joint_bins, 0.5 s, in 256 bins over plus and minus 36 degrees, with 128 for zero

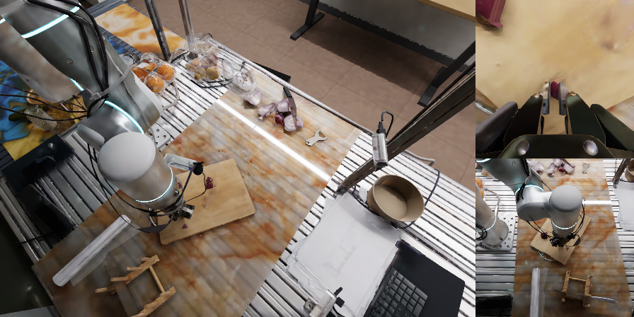R joints -9 -17 12 143 -10 69 -104, 395 -79 35, 1 0 -100, 91 42 1, 11. Camera 658 -83 790, -31 34 -89, 75 67 0

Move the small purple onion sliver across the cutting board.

129 127 127 128 128 129 128 106
